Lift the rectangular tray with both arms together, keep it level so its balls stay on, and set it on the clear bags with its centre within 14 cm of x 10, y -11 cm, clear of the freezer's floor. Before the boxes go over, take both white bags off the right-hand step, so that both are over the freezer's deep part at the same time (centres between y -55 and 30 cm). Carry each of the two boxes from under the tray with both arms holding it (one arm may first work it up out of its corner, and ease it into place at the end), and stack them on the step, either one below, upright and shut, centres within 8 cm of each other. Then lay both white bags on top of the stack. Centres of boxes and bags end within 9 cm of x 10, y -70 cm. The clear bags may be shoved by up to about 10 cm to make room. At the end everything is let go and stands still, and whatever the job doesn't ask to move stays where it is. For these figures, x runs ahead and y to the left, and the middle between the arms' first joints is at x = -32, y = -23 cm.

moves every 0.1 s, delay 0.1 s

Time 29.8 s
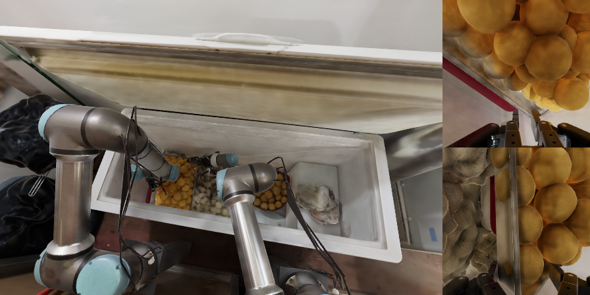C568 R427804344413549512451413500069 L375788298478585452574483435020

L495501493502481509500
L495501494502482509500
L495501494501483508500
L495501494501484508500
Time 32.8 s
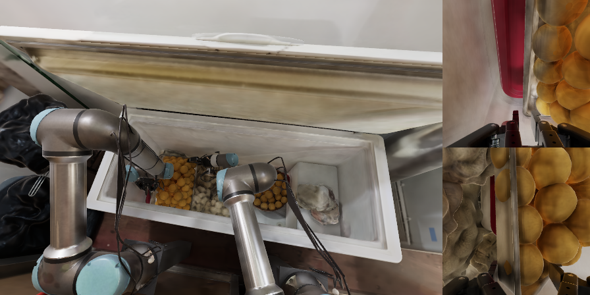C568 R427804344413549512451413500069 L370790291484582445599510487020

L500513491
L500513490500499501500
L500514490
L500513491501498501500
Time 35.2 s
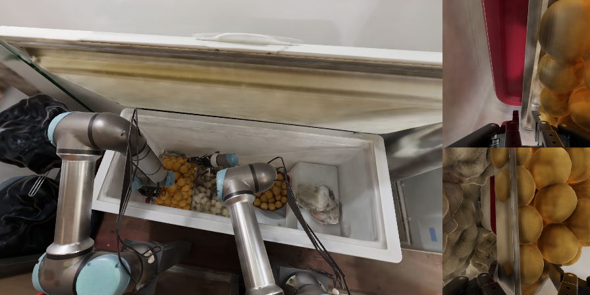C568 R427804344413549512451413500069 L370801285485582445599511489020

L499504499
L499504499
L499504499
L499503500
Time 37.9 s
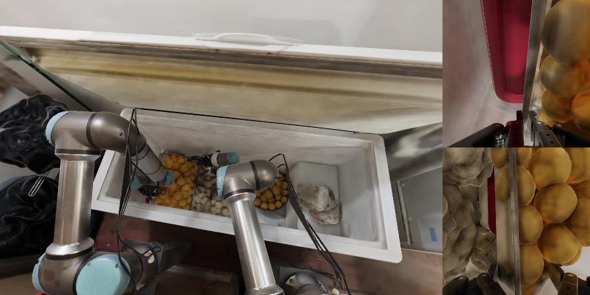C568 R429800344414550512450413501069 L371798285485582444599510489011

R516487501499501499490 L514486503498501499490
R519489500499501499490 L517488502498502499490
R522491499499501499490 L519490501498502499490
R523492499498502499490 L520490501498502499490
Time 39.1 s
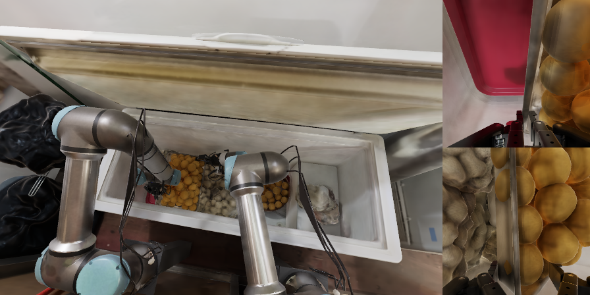C568 R443795343416552513448415506069 L382793286486580442599507486011

R524500497498501499490 L522500499
R524500497 L522500498498502499490
R524501496498501499490 L522500498
R524500496 L522500498
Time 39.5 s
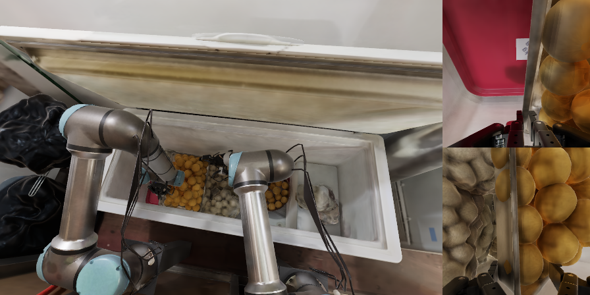C568 R448796342416553513447415507069 L388793286486580441599506484010

R524500497499501499490 L522500498498501499490
R523501497499501499490 L522500498
R523501497 L522500498498501499490
R524501496499502499490 L522501498
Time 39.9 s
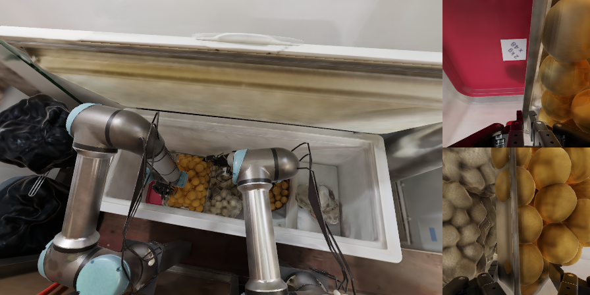C568 R454796341417554513447416509069 L393793286486579440598505483010

R524502496 L523501498498502499490
R524502496498502500490 L523501498
R523502496 L522501498498501499490
R523502497498501500490 L522501498497501499490
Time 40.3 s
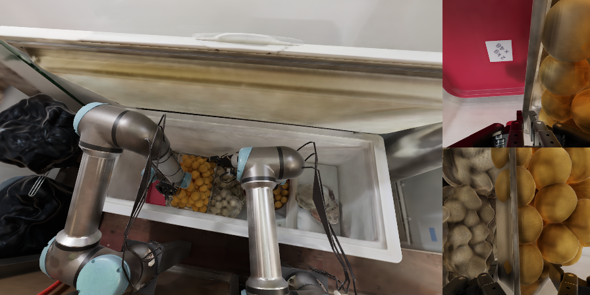C568 R460797340418555514446416510069 L398794285486578440598504482010

R522502496 L522502498
R523502497498501499490 L522502498497501499490
R523502496 L522502498
R523502496 L522503497
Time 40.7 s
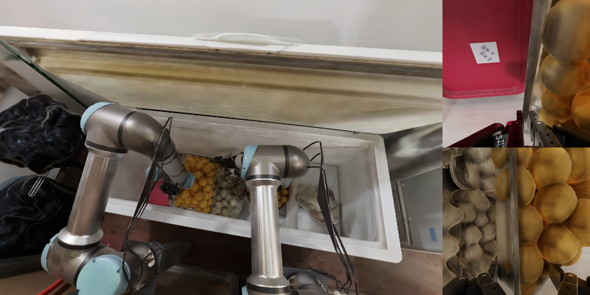C568 R466798339418555514446417512069 L403794285486577438598503481010

R521502497498501499490 L521502498498501499490
R521503496 L521503497
R521504496 L521503497497501499490
R522505496498501499490 L521503497497501499490
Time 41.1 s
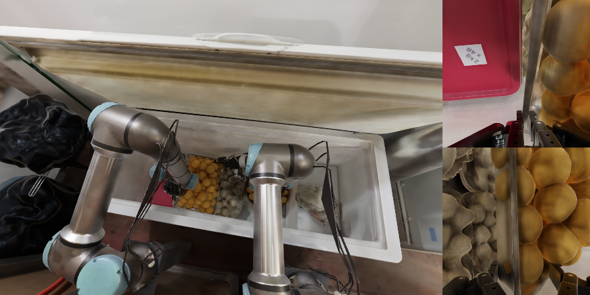C568 R471799338419556514445417514069 L408795285486576437598502481010

R522505496 L522503497497501499490
R523505496497501499490 L522504497497501499490
R520504497 L520503498
R520505497 L520504497
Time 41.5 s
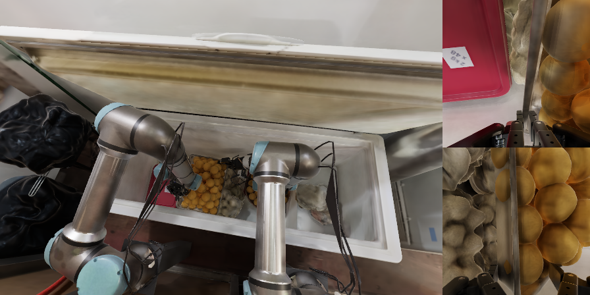C568 R477800337419557513445418516069 L413796284486575436598501480010

R520505496498500499490 L520504497498501499490
R521506496498500499490 L521504497
R522506496497500499490 L521504497497501499490
R522507496 L522505497497501499490
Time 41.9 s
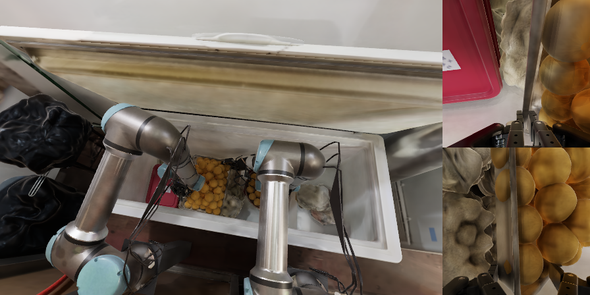C568 R482802337420558512444419518069 L418797283486574435598500479010

R518506496 L518504497
R518506496498501500490 L518504497
R519506496498501499490 L519504497497501499490
R520507496 L520505497497501499490
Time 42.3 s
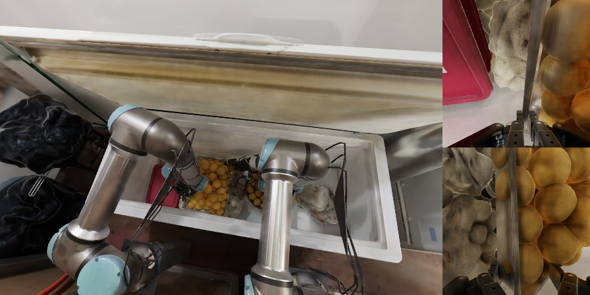C568 R487803336420559512444420519069 L423798283486573433598499479010

R521507496497501499490 L521505496497500499490
R522508496 L522506496497500499490
R518506496 L518505497
R518506496498500499490 L518505497497500499490
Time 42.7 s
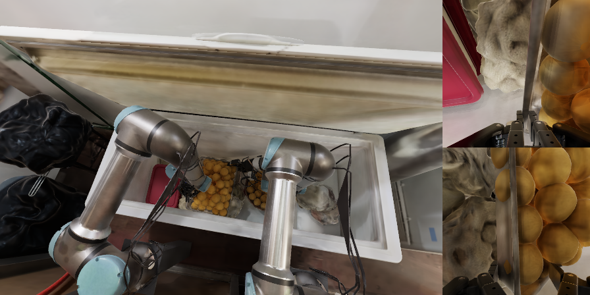C568 R492805335421560511443421521069 L427799282487572432598498478010

R518506496498500499490 L518505497
R520507496497500499490 L520505497497501499490
R521507496 L521505497497501499490
R522508495497501499490 L522505497497501499490
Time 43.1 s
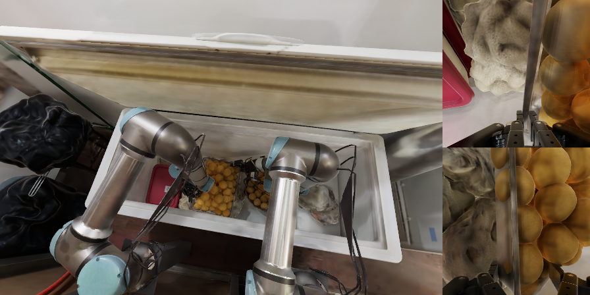C568 R496807334421561510442421523069 L432801282487571430598496478010

R518506496 L518504497
R518506496 L518504497
R518507496498500500490 L518505496498500499490
R519508495497500500490 L520505496497500499490
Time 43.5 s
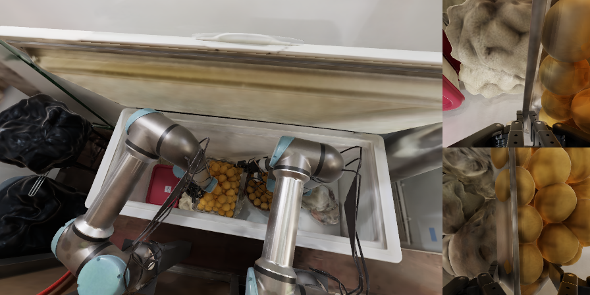C568 R501809333422562509442422525069 L436802281487569429597495478010

R520509495497500499490 L521506496497501499490
R520509495497501499490 L521506496497501499490
R517507496 L517505497
R514509496 L515505497497500500490
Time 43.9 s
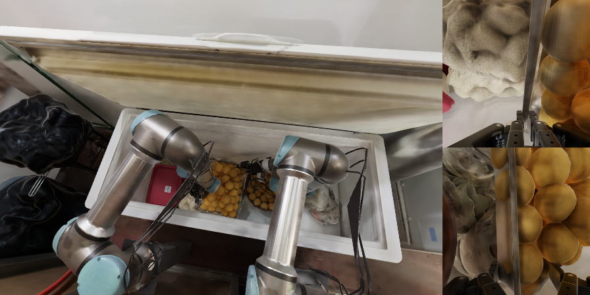C568 R506810332422562508441423526069 L441803281487568428597494477010

R512510496498500500490 L513506497
R511512496497500500490 L511507497497500500490
R510512496 L510508498
R509512496 L509508498
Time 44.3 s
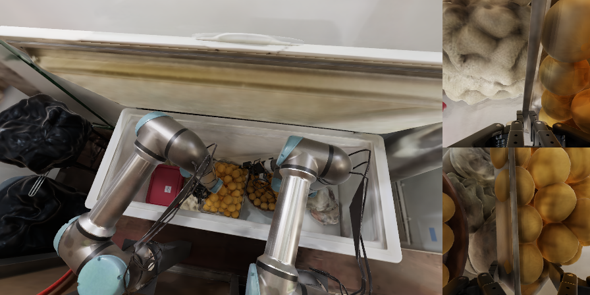C568 R509813331422563508441424528069 L444805280487567427597493477010

R508511497 L508507498498500500490
R506511497498500500490 L507506498
R504510498 L505506498498500500490
R503510498 L504506498
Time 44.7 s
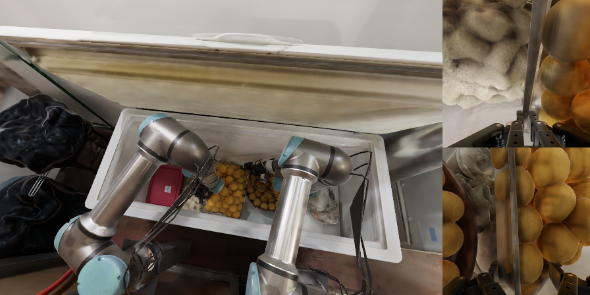C568 R511815331423563507441425529069 L446807280488566426597493477010

R502510498498500500490 L503505499498500500490
R501509498 L502505499
R501508498 L502504499
R501508498 L502504499
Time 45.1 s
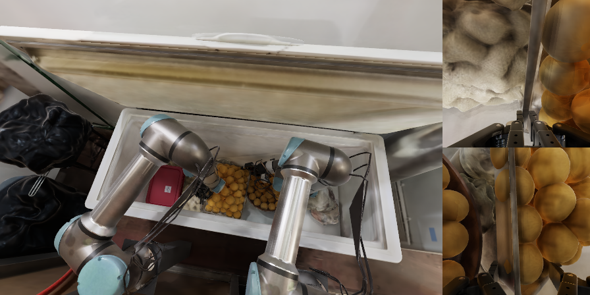C568 R512817331423563506441425530069 L447808280488565425597492477010

R501506498 L502503499498500500490
R501506498 L502503499
R500506498 L502503499
R500506498499500500490 L501503499
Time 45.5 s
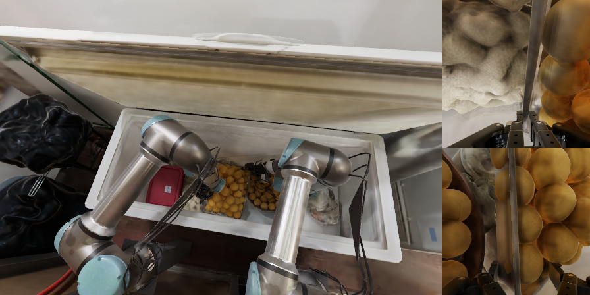C568 R512818331423563506441425530069 L447809280488564424597492477010

R500506498 L501503499
R500506498 L501502499
R500506498 L501502499
R500505498 L501502499
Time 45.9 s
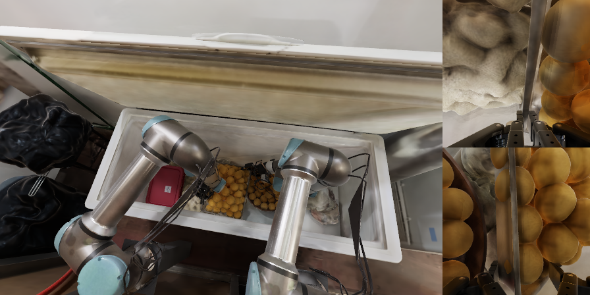C568 R512819331423563505441425531069 L447810280487564424597492477010

R500506498498500500490 L501503499
R500506498 L501503499
R500506498 L501503499499500500490
R500506497 L501503499
